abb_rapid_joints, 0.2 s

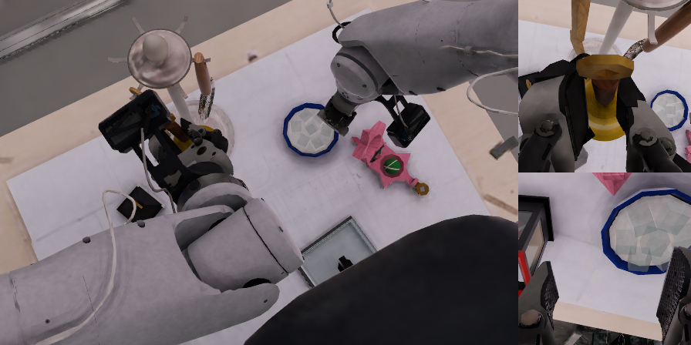R joints 14 -69 -67 -76 -137 -6 -31, 428 -251 100, 0 0 -100, -40 92 0, 69. L joints -19 -70 20 -121 -119 56 78, 429 29 392, 76 0 -65, 14 -98 16, 14. Camera 195 35 1134, 19 -10 -98, -45 -89 0
T_ROB_R: MoveAbsJ [14.4,-69.4,-67.1,-75.5,-137.2,-6.4,-30.9], vmax, fine, tool0;
T_ROB_R: g_MoveTo 69.2;
T_ROB_L: MoveAbsJ [-18.7,-69.9,19.9,-120.8,-119.2,56.1,77.5], vmax, fine, tool0;
T_ROB_L: g_MoveTo 13.6;

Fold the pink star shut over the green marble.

T_ROB_R: g_MoveTo 69.6;
T_ROB_L: MoveAbsJ [-24.8,-77.3,26.2,-117.9,-123.0,53.7,79.2], vmax, fine, tool0;
T_ROB_L: g_MoveTo 0.0;
